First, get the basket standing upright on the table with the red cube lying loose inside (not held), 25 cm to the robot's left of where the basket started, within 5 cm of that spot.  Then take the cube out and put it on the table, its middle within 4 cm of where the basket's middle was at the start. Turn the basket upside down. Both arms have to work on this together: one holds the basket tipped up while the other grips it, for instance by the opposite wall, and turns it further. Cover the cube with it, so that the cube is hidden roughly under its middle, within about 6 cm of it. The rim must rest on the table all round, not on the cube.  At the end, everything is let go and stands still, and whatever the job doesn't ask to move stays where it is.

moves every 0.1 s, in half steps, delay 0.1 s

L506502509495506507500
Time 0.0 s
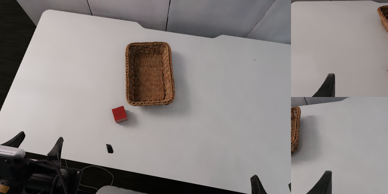C571 R580638243503551586598517487100 L428638269511550586599503486100

L511502518490512512500
L520504531485520519500
L527502540484526523500
L537502546482532523500
L543504549481536522500
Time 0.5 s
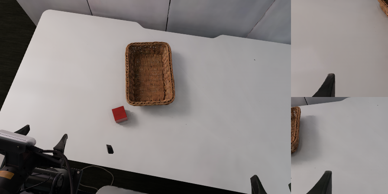C571 R580638243503551586598517487100 L430641274512561578596512476100

L545510551481538520495
L550514552483540517495
L552520552482540515500
L554524553482540513500
L558532553482542511500
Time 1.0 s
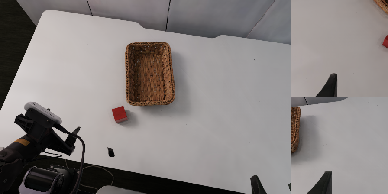C571 R580638243503551586598517487100 L439646283521576562583519448095

L558536553481540509500
L559544548483540507495
L559548545483540507495
L544534533489530504500
L542538531488526502500
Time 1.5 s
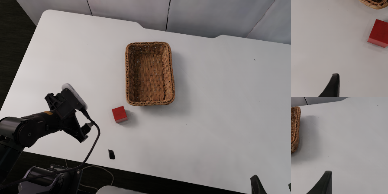C571 R580638243503551586598517487100 L450658293528588539562514423091

L546550531486528502500
L544546529488526502500
L541552525488526502500
L539554524488524502500
L538554522490524502500
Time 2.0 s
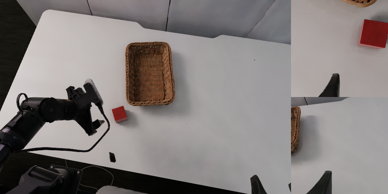C571 R580638243503551586598517487100 L456668297531592524549507413091

L531540517494518501500
L525534514496514501495
L520530511496512501495
L518526509496510499500
L517522507496510499500
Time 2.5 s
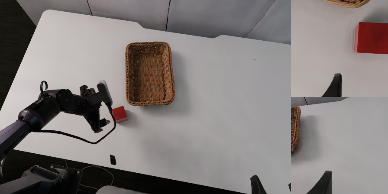C571 R580638243503551586598517487100 L460678298531594515538502408087

L516518507498508498500
L514516508498506500500
L514514508
L514514508498504498500
L513514506498506498500
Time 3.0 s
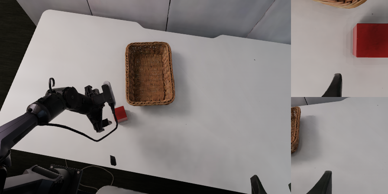C571 R580638243503551586598517487100 L462683299531595510534499406087

L511508506
L509502506
L509498506
L509498505
L509498505
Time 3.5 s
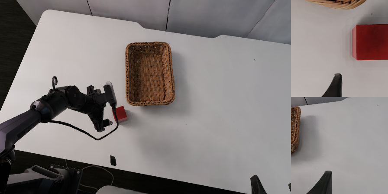C571 R580638243503551586598517487100 L462684299531595509531499405087

L507498505
L507498505
L507498505
L507498505
L507498505
L507498503
L504498501
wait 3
L516524501
L529546501500498500500
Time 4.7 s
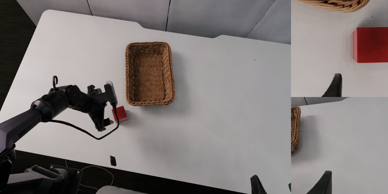C571 R580638243503551586598517487100 L463684300532594509532498405087

L533564502
L528566499
L522562496
L515548495
L509540494
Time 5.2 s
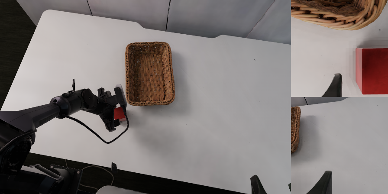C571 R580638243503551586598517487100 L470695302532594510532499405087

L505534493
L503530491
L503526491
L498520490
L498518490
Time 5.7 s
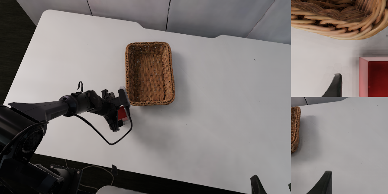C571 R580638243503551586598517487100 L472701302532594511533499406087

L500518490
L500522490
L500520490
L498512490498500502460
L496508490498500502460
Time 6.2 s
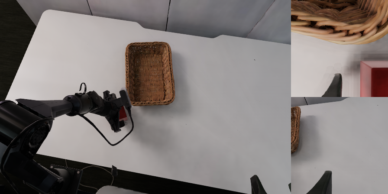C571 R580638243503551586598517487100 L473703302532594511533500406079

L496506489498500500462
L494506489496500501481
L494506489496500501485
L492506489496500503485
L492506489498500502485
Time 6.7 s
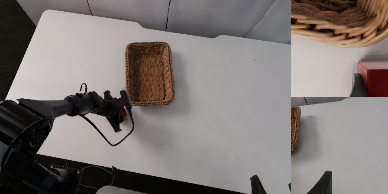C571 R580638243503551586598517487100 L473704303532594511533500406049

L492506489
L492506489
L492506489
L492506489
L492506489
L492506489
L494506489
L494504489
L494504491
L495504493
L495502495
L495502495
L495502493
L495504493
L495504493
L497502494
L497502494
L495504493
L495504493
L495504493
L495502493
L495504493
L495504493
L495502493
L497502492
L497502494
L495502495
L497476494498496500490
L497450496498492502490
L502412502498486500490
L507382507498482500490
L519372525500474500490
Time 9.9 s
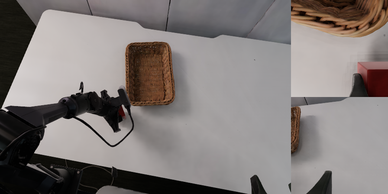C571 R580638243503551586598517487100 L472696302530595512538499408049

L525376538500466500490
L534412555502462500490
L542444568502460500490
L537468559502468500490
L539484560502468500490
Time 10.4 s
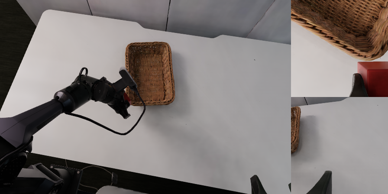C571 R580638243503551586598517487100 L478679310527595518558499419049

L542488566502466500490
L539488560502470500490
L542486566502468500490
L545486571502466500490
L539486562502468500490
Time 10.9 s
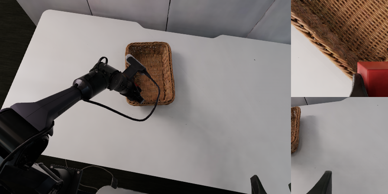C571 R580638243503551586598517487100 L487679323521595522576499435049

L540486566504468499490
L542486568504466499490
L539484562504470499490
L534488555504472499490
L529492548504474499490
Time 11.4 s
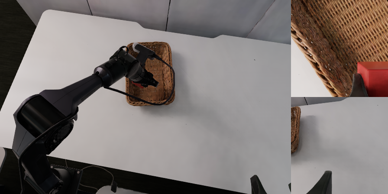C571 R580638243503551586598517487100 L494680334515595526587499451049

L526494544504476499490
L523492539504480499490
L515488528504486499490
L512490522504490499490
L509492519506490499490
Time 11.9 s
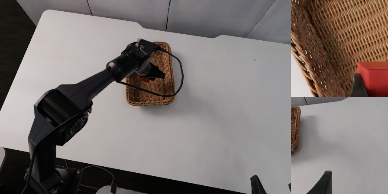C571 R580638243503551586598517487100 L498683340511596527593500464049

L509494517506490499490
L509494517506492499490
L512494520506492499490
L512494520506492499490
L511488518506494497490
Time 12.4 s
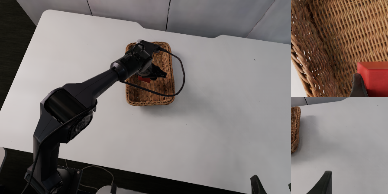C571 R580638243503551586598517487100 L499687342508596527595501469049

L509484515506496497490
L506480513506498497490
L506478513506498497490
L506478511506498499490
L506478513508498499490
L506480511506498497490
L506480511506498497490
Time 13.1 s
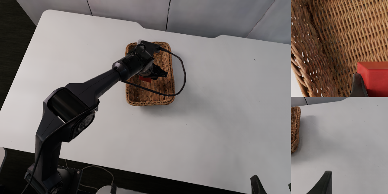C571 R580638243503551586598517487100 L499687342508596528595501470049

L506480511506500497490
L506480511506500497490
L506480511506500497490
L506480511506498497490
L506480511506498497490
L506480511506500497490
L506480511
L506480511
L506480511
L506480511
L503484508
L501488506
L501490504
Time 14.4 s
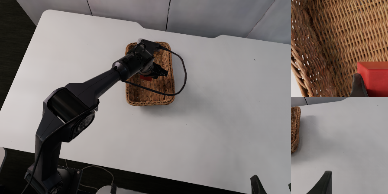C571 R580638243503551586598517487100 L500686343508595529595501470049

L501492504
L501492504
L501492504
L501492504
L501492504
L501494504
L500496502
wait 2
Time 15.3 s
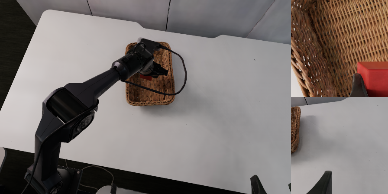C571 R580638243503551586598517487100 L500685343509595530595501470049

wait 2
L501508482
L500516464
L500542465
L500560476
L500562488
L496554490
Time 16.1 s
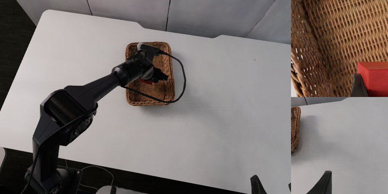C571 R580638243503551586598517487100 L501689340510594532595500470049

L496550490
L496548490
L496546490
L494544489495498505490
L494536489495498505490
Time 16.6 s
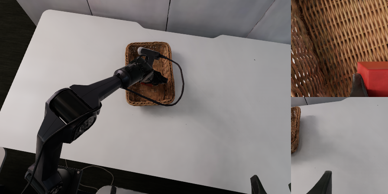C571 R580638243503551586598517487100 L501695340510594532595500470049

L494534489
L496534489
L496536489
L496536487
L496530487496500503527
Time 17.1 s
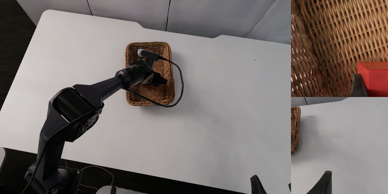C571 R580638243503551586598517487100 L501698340510594532596500471049

L496524487496500503527
L496522487496500503519
L494522487495500505500
L492522487495500505500
L491522485495500505500
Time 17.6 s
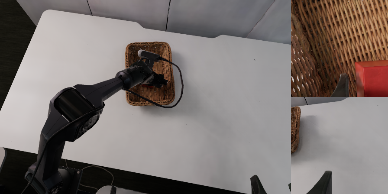C571 R580638243503551586598517487100 L501699340510594533596500471075

L491522485495500505500
L491522485495500505500
L493522485494500503500
L493522485494500503500
L494518489494500503500
L494516491
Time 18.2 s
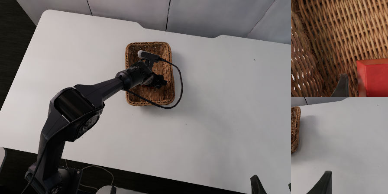C571 R580638243503551586598517487100 L501699340510594533596500471075

L496516490
L496516490
L494516491
L494516491
L496516490
L496516490
L494516491
L494516491
L494516491
L494516491
L496516490
L494514491
L497512492
L497508492
L497508494
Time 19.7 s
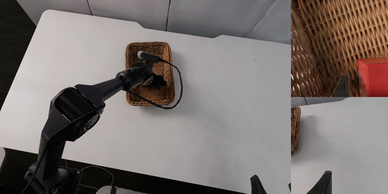C571 R580638243503551586598517487100 L500701339509594532596501471075

L497508494
L497508494
L497508494
L497506494
L497506494
L497504494
L497504496
L497504496
L497502496
L497476496
L497452496
L491416497498498498500
L488384502501494494500
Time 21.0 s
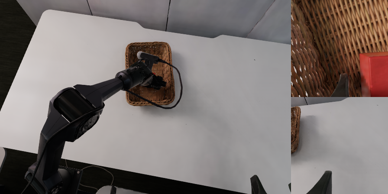C571 R580638243503551586598517487100 L499698338508595530596501471075

L464402504501486482495
L440432504499476474495
L419468502496472468492
L417486500496470468495
L448488503500480476500
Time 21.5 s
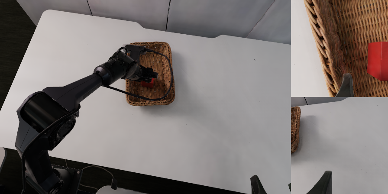C571 R580638243503551586598517487100 L490685337517594529598488483067

L456486506502482479495
L460484505502484479495
L458486505502484479500
L465488506503486483500
L471488507504490487500
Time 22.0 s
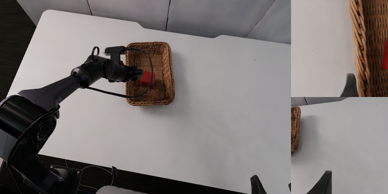C571 R580638243503551586598517487100 L480684336526592530596474497062

L475488506502492489500
L479488506502492489500
L479488506502492489500
L481490505503492491500
L481490505503492491500
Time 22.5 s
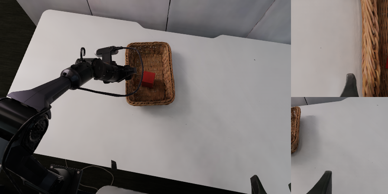C571 R580638243503551586598517487100 L475684336531590531594466503062

L481490505503492493500
L487490506503496495500
L491490508
L495490507
L495490505
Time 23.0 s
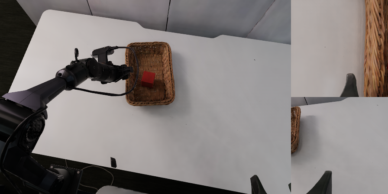C571 R580638243503551586598517487100 L473683336533589532593464505062

L495490505
L495490505
L497492505
L497492505
L497494505
L497494505
L497494505
L496494503
L497494505
L496496503
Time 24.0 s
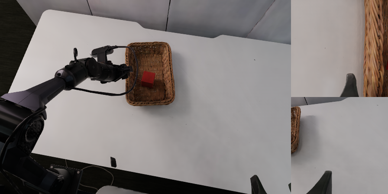C571 R580638243503551586598517487100 L473683337533589532593464505062

L498496502
L498498502
L498496502
L498496502
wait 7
L512520512500500500492
L525540524500500500492
L532556531500502500494
L536556532
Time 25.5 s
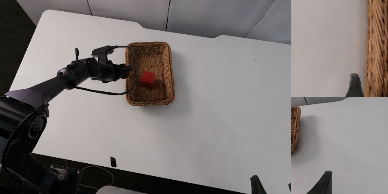C571 R580638243503551586598517487100 L474686339532589533593464506054

L535548528
L530536523
L526530520
L521524517
L519522513
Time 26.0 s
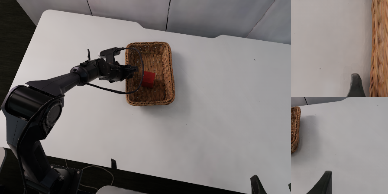C571 R580638243503551586598517487100 L478695343533589533593464506053

L518518511
L516512507
L516512507
L516514509
L518516511
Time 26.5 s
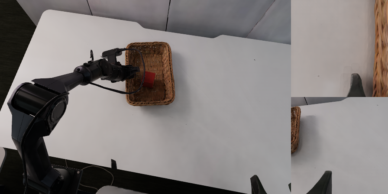C571 R580638243503551586598517487100 L479698344533589533593464506053

L518514509
L515508505502502500460
L513504504502502500460
L511502504502502500462
L511504502500502500481
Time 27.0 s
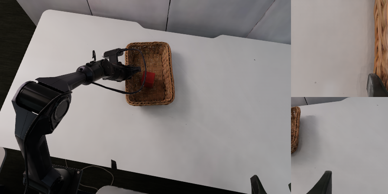C571 R580638243503551586598517487100 L480700345533588534593463505013

L506506501500502500487
L508504501500502500487
L506504501500502500487
L506504501
L506504501
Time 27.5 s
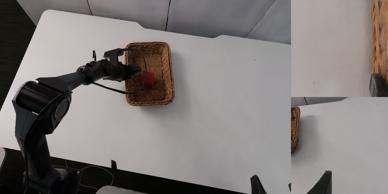C571 R580638243503551586598517487100 L480700345533588534593463505013

L506504501
L506504501
L506504501
L506504501
L506504501
L506504501
L506504501
L504504499
L502504498
L502504498
L492480499
L482458501
L456448504498504500490
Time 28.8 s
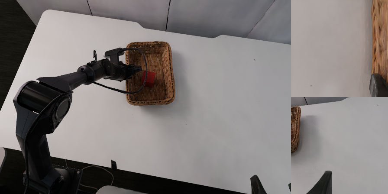C571 R580638243503551586598517487100 L481699346533588533593464504013

L435440511500506500490
L432444516
L427454521504504497490
L421464522504502497490
L422470520503504495490
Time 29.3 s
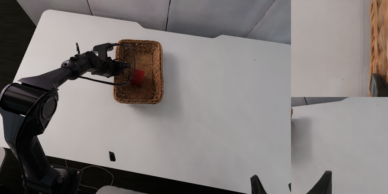C571 R580638243503551586598517487100 L467694347533590529594465500013

L418472520505504495490
L416470521505504495490
L420470520503504495490
L420472520503504495490
L420474520503504493490
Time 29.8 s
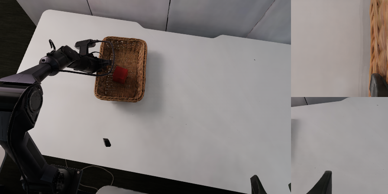C571 R580638243503551586598517487100 L449693351534589529594465496013

L422480518501504494490
L420480518501504496490
L420480516501504496490
L422480516501504496490
L423490511499506496490
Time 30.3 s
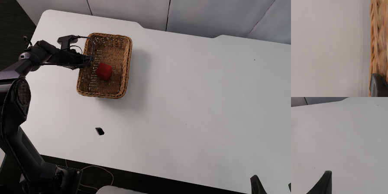C571 R580638243503551586598517487100 L432693355536589529593464493013

L431496510499506496490
L440498506499506496490
L464492502
L480498501
L486504500
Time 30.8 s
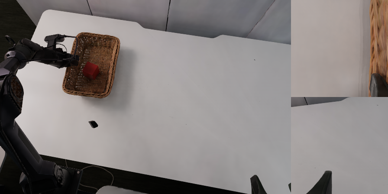C571 R580638243503551586598517487100 L420696356537589528593464490013

L490508500
L490504502
L490504504
L490502504
L492506501
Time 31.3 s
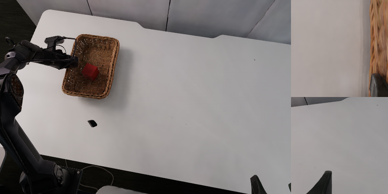C571 R580638243503551586598517487100 L420698356539588527592462490013

L492510501
L492514501
L490514502
L490512502500500502540
L490510502500500502540
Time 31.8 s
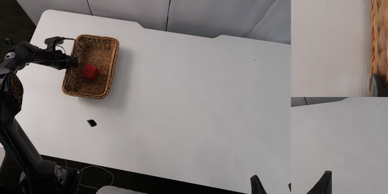C571 R580638243503551586598517487100 L419700356540587527591461490022

L492506499500500502530
L494498499500500502510
L496496499
L495496497
L497496496
L497496496
L497496496
L497496496
L497496496
L497496496
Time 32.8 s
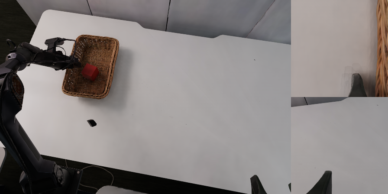C571 R580638243503551586598517487100 L419701357539588527592462490051

L498496498
L498496498
L498496498
L498496498
L498496498
L498496498
L498496498
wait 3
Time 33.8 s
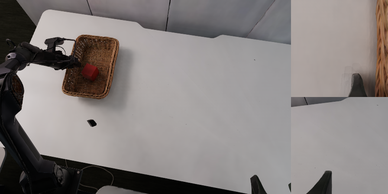C571 R580638243503551586598517487100 L419701357539588528592462489051

hold
L490478492
L481458485
L478430469500504502505
L483414458501508506505
L514432453502516514510
L541454454504524522508
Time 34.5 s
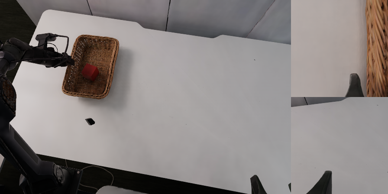C571 R580638243503551586598517487100 L415688353536588529593466486057

L559476457505528528512
L564482462505528530509
L545490478505518519500
L535490482505516517509
L534492484505514515509
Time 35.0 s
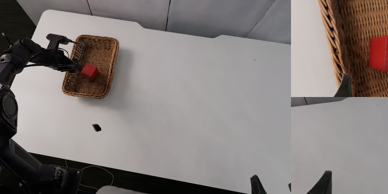C571 R580638243503551586598517487100 L425682345526593527593482468073

L536492484505514515500
L530494487504512513500
L525496490504510511507
L521496492504508510507
L519496493501506508500
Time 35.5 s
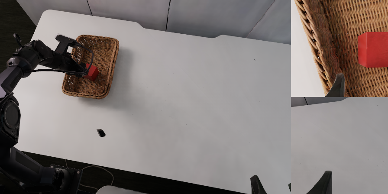C571 R580638243503551586598517487100 L430680342520594527591493460084

L517496493501506508500
L517498493501506508500
L517498493503506508500
L513498496503504506500
L510500496
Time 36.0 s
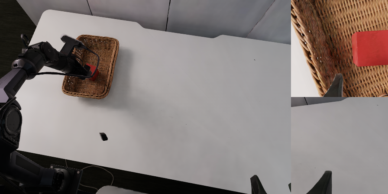C571 R580638243503551586598517487100 L434679341516595528589499455085

L506500499
L504502499
L504502501
L504502501
L504502501
L504502501
L504502501
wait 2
